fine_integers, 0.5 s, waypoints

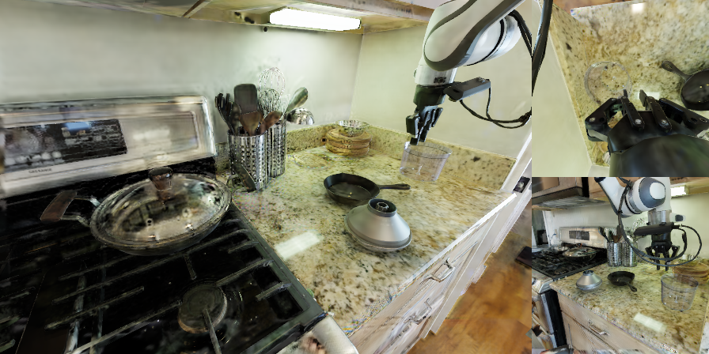R 558 -233 143, 1 -14 -99, 1 99 -14, 33. Camera 202 502 355, 78 -42 -46, -47 -88 -1
55803,-23348,14283,179,31214,-2176,3260

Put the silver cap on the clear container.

50314,-10096,15753,3726,31190,-1102,4727
